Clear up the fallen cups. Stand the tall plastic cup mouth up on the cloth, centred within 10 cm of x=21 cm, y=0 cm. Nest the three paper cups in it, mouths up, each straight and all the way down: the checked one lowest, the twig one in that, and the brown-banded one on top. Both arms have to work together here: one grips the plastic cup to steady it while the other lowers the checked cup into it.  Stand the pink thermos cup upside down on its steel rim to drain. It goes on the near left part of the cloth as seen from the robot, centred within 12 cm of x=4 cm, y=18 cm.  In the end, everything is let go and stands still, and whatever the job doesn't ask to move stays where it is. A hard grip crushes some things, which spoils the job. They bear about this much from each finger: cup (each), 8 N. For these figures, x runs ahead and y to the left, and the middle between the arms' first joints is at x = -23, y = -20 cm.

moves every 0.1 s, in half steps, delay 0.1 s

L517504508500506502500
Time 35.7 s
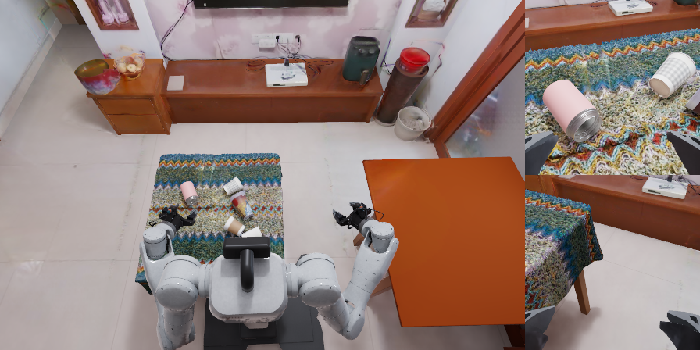C559 R590794385466557575591501541079e573780273 L417795386521557580597500474079e426782263

L537510515501512504500
L552510523499522508500
L558510526499528510500
L557506528500532512500
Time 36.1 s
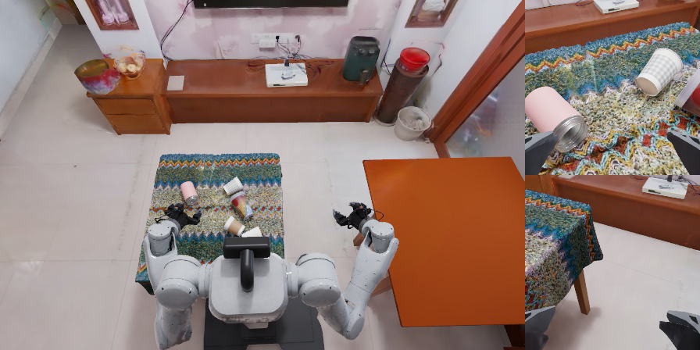C559 R590794385466557575591501541079e573780273 L426797390529558576592505462079e421781267

L554506526500536512500
L546502526500536512500
L540504522498536514500
L535502519500536514500
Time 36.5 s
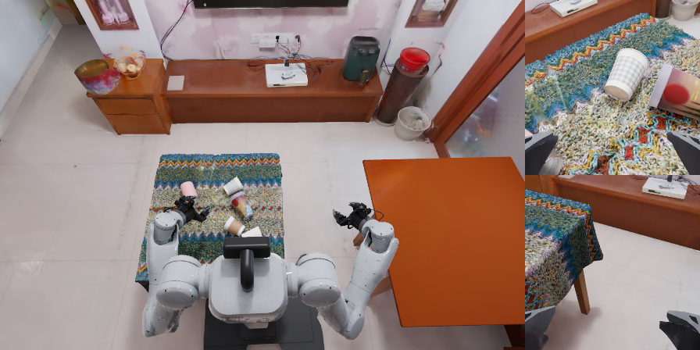C559 R590794385466557575591501541079e573780273 L436798395542562566579512439079e409779276

L533502517500536512500
L531504516500536512500
L529502516500536514500
L528502514500536514500
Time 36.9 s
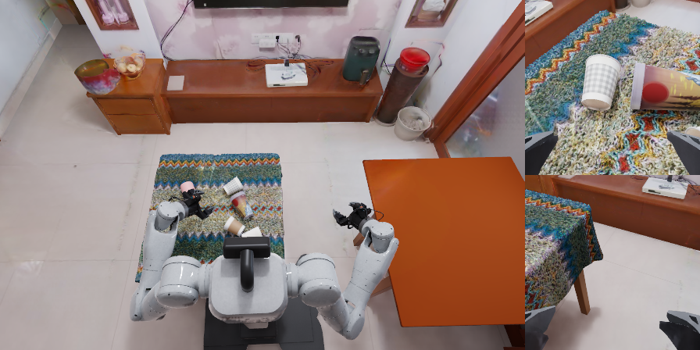C559 R590794385466557575591501541079e573780273 L443798398552566554558518421079e399775287

L526502514500536512500
L524504513500536512500
L524502513502536512500
L524502513502536514500
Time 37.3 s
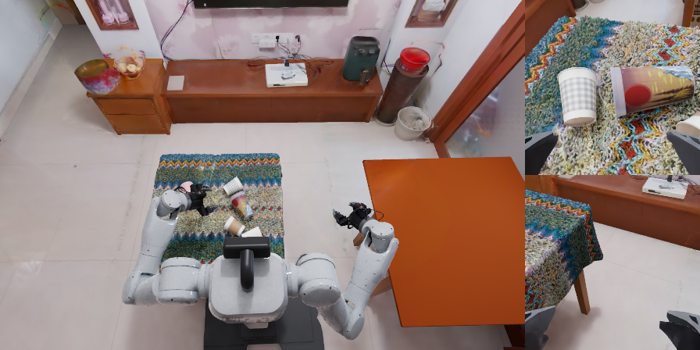C559 R590794385466557575591501541079e573780273 L448798400559571539533523409079e394771299

L522504513500534514500
L522504511500534512500
L522504511502536512500e487466561
L522504511502536512500e487462561
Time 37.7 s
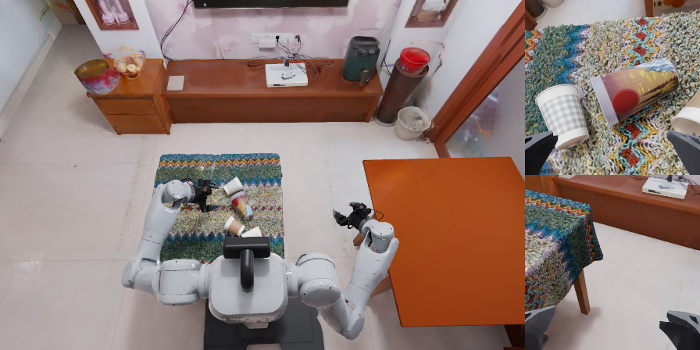C559 R590794385466557575591501541079e573780273 L454799402561576524506526404079e393767312

L518506510502536514500
L522506509502536514500
L524504511502534512500
L525504508502536512500e508466557
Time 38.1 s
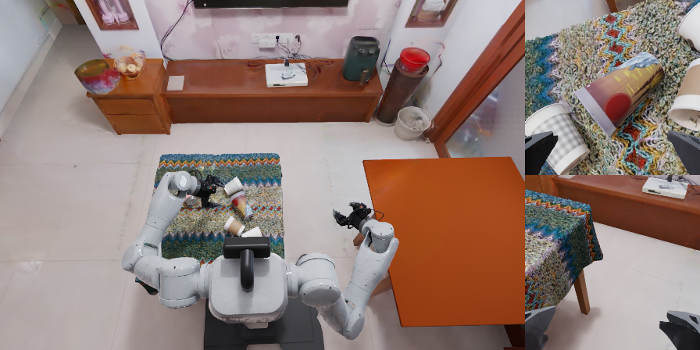C559 R590794385466557575591501541079e573780273 L457801403558581509479526406079e394761323

L524506509502536512500e506460558
L519510507502534516500
L523510507502534514500
L527510506504536512500
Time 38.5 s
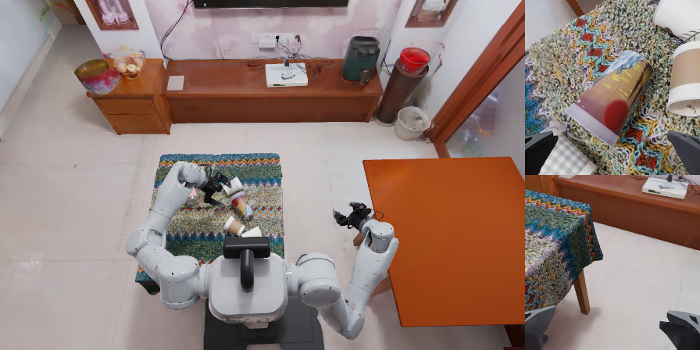C559 R590794385466557575591501541079e573780273 L463803404550587495450524417079e398755336

L525512506504536512500e524466551
L529516504502536514500e522458551
L525518506502534516500
L531524502502536514500
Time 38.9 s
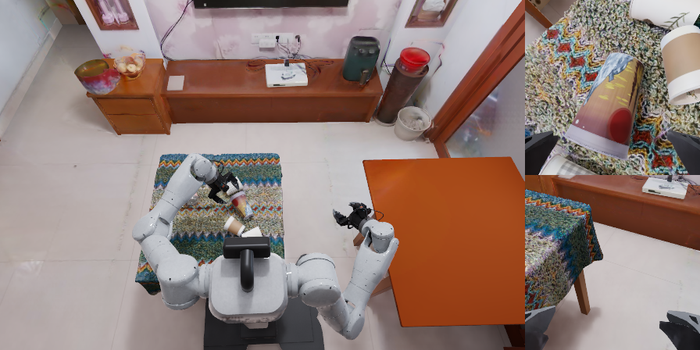C559 R590794385466557575591501541079e573780273 L468805405541590487430521431079e403751344

L526526500502532512500
L516518500501520510500
L510516499501514506500
L510520497501512506500e507476517
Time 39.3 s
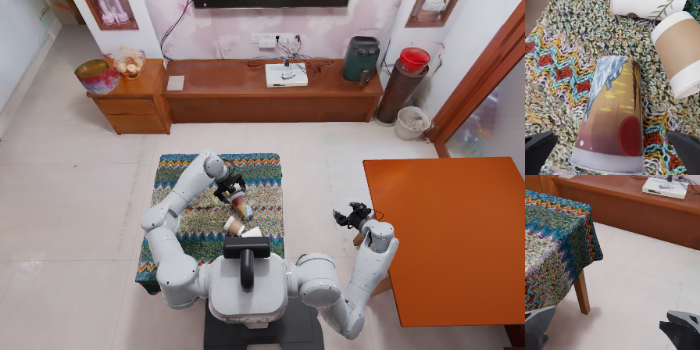C559 R590794385466557575591501541079e573780273 L472809405532593482418517445079e409747350

L510520497501510506500e505470518
L500516498501510506500
L502512498501508504500
L506510497500506502500
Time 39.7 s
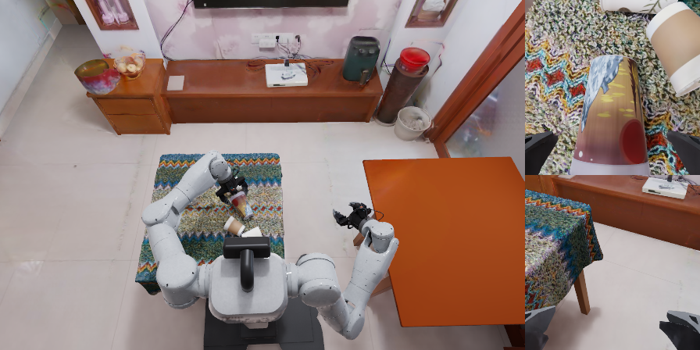C559 R590794385466557575591501541079e573780273 L473813404528594480415515450079e410744352

L506510499500506502500e504474514
L506510499500506502500e502466516
L498510500501506506500
L500506500
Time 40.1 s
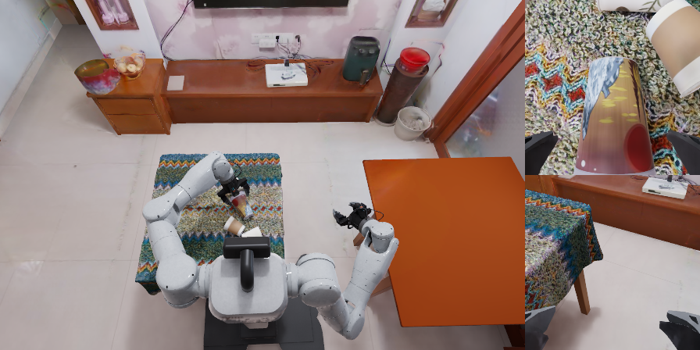C559 R590794385466557575591501541079e573780273 L475815404526594479413514454079e411741354

hold
Le499486504
Le499486504
L496502501
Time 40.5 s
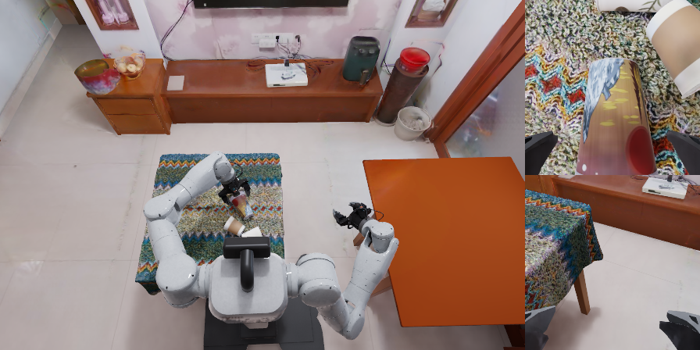C559 R590794385466557575591501541079e573780273 L475815404526594479412514454079e412740355

hold
hold
hold
hold
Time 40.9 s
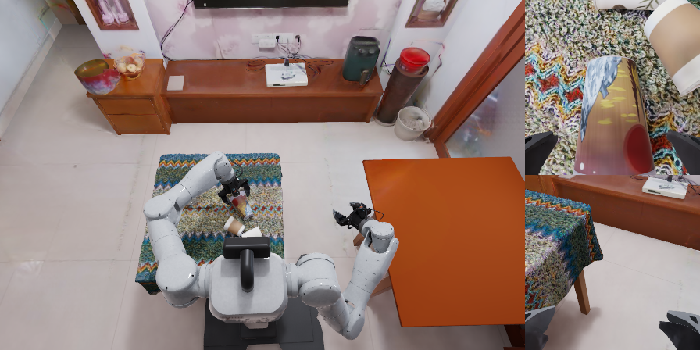C559 R590794385466557575591501541079e573780273 L475815404526594479412514454079e412739355

hold
hold
hold
L502528498500498500500
L505556495500494500500
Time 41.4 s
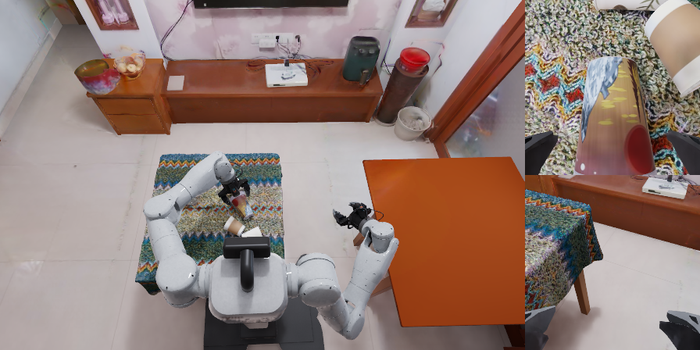C559 R590794385466557575591501541079e573780273 L475816405526594480413514454079e412740355

L510566484
L513560482
L512546486e512508502
L510538488e511502504
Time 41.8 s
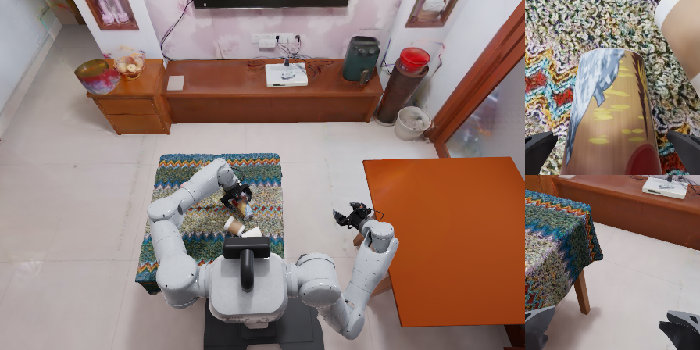C559 R590794385466557575591501541079e573780273 L477828402527594480414514452079e414744354

L505524495
L504516497
L504512497500500500488
L503510495500500500488
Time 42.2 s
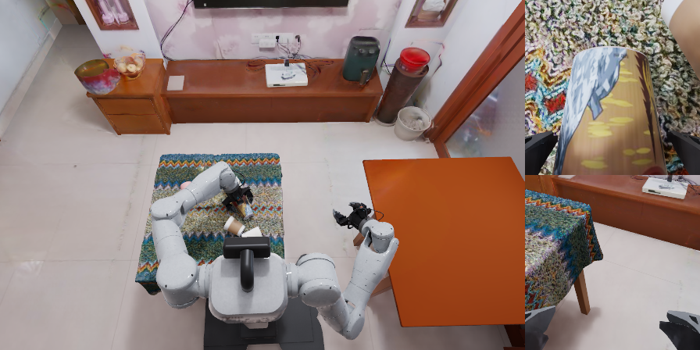C559 R590794385466557575591501541079e573780273 L478832402526594480414514452074e415744355

L503506495500500500493
L501504496
L500480498
L498456500
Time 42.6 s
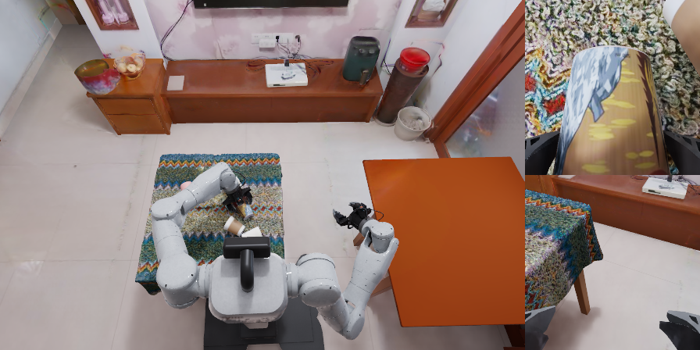C559 R590794385466557575591501541079e573780273 L478830401526594479413513452069e413742354

L489432508510506501500
L483422511520510501500
L477428507529514502500
L474440504535516501500
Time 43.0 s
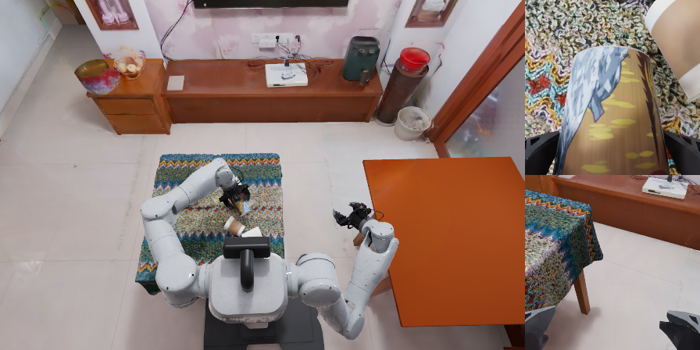C559 R590794385466557575591501541079e573780273 L474818402524597490410518459069e406738352

L474454502535518501500
L478464501535518503500e448476465
L480472499535518503500
L479480497533518503500
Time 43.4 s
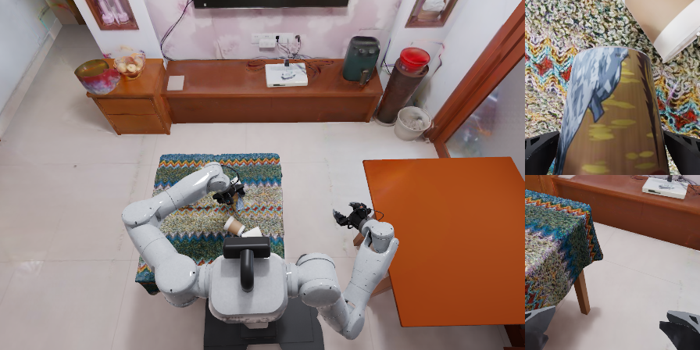C559 R590794385466557575591501541079e573780273 L468810404522597513406525477069e395733345

L479486497533518501500
L481488497535518501500
L481494493533518503500
L483498492531518504500
